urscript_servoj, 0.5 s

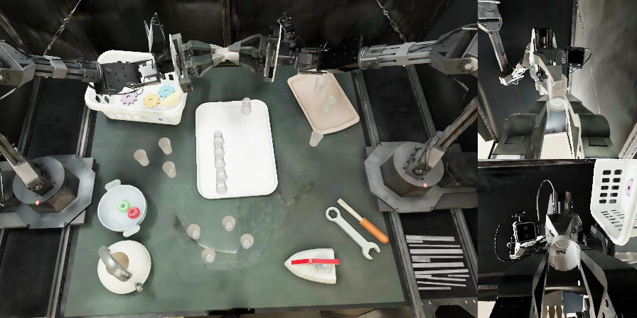R joints -40 5 35 138 48 -61, 246 -15 253, 18 98 0, 1 -1 -100, 32. L joints 41 11 36 -140 65 155, 243 17 256, 13 -98 17, 99 13 0, 25. Camera -295 -3 842, 41 -2 -91, -5 -100 0
servoj([-0.6921, 0.0841, 0.6080, 2.4141, 0.8298, -1.0652]) # right
rq_move(121) # right
servoj([0.7181, 0.1848, 0.6258, -2.4504, 1.1342, 2.7123]) # left
rq_move(149) # left

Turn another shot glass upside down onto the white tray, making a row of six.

servoj([-0.6978, 0.0777, 0.6134, 2.4070, 0.8284, -1.0582]) # right
rq_move(35) # right
servoj([0.7244, 0.1758, 0.6338, -2.4461, 1.1327, 2.7068]) # left
rq_move(173) # left
